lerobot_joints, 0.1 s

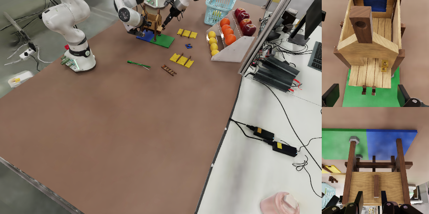R joints -10 -12 62 -156 114 133 37, 220 -82 168, -10 83 -55, -99 -13 -1, 30. L joints -5 44 -52 -99 7 112 116, 315 27 145, -53 -9 -85, -14 99 -2, 89. Camera 861 -1141 862, -23 53 -82, 88 47 6
{"right_j1.pos": -10.4, "right_j2.pos": -11.9, "right_j3.pos": 62.3, "right_j4.pos": -155.6, "right_j5.pos": 114.5, "right_j6.pos": 132.6, "right_j7.pos": 37.0, "right_grip.pos": 33, "left_j1.pos": -5.1, "left_j2.pos": 44.5, "left_j3.pos": -52.3, "left_j4.pos": -98.5, "left_j5.pos": 7.2, "left_j6.pos": 111.6, "left_j7.pos": 116.4, "left_grip.pos": 100}

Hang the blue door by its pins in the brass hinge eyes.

{"right_j1.pos": -10.1, "right_j2.pos": -17.6, "right_j3.pos": 61.2, "right_j4.pos": -156.9, "right_j5.pos": 112.3, "right_j6.pos": 129.4, "right_j7.pos": 29.0, "right_grip.pos": 33, "left_j1.pos": -3.9, "left_j2.pos": 38.5, "left_j3.pos": -51.1, "left_j4.pos": -103.1, "left_j5.pos": 6.4, "left_j6.pos": 117.2, "left_j7.pos": 105.6, "left_grip.pos": 55}
